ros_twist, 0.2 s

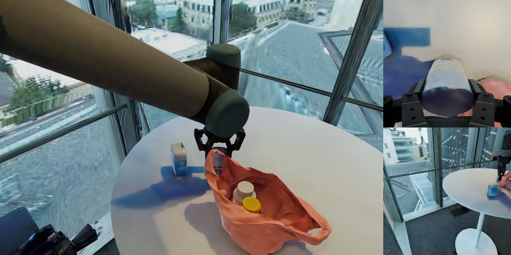R 618 -102 100, 0 0 -100, 66 -76 0, 43. Camera 179 -397 542, 62 56 -55, 66 -75 -2

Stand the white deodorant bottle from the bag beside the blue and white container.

twist: {linear: {x: 0.000, y: 0.000, z: 0.024}, angular: {x: 0.00, y: 0.00, z: 0.00}}
gripper: {position: 0.083}
